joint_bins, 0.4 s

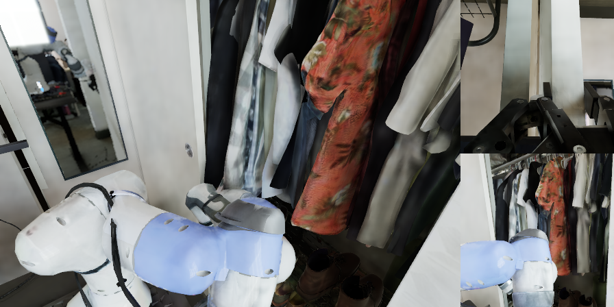R joints -65 80 51 -141 -49 171 -76, 399 267 -20, -2 83 -56, -100 -3 -1, 34. Camera 8 -481 737, 48 69 -54, 82 -57 0

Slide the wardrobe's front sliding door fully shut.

100 129 131 125 132 106 112 0
